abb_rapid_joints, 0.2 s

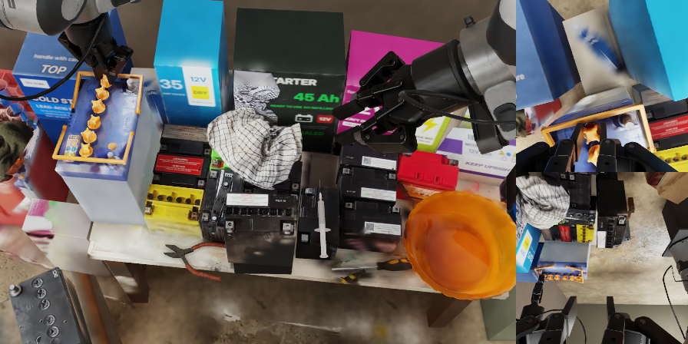R joints -4 -23 12 -131 56 106 78, 431 -99 433, 1 74 -67, -100 1 0, 36. L joints 18 29 -29 -90 16 116 7, 686 293 228, 2 1 -100, -37 -93 -1, 22. Camera 11 10 1049, 49 1 -87, 0 -100 -1
T_ROB_R: MoveAbsJ [-4.4,-23.0,11.7,-131.2,55.6,106.2,78.1], vmax, fine, tool0;
T_ROB_R: g_MoveTo 35.6;
T_ROB_L: MoveAbsJ [18.5,29.2,-28.7,-89.9,15.9,116.2,6.8], vmax, fine, tool0;
T_ROB_L: g_MoveTo 21.7;

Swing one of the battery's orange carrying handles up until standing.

T_ROB_R: g_MoveTo 36.0;
T_ROB_L: MoveAbsJ [18.8,28.0,-29.5,-87.3,15.2,112.1,10.7], vmax, fine, tool0;
T_ROB_L: g_MoveTo 32.2;
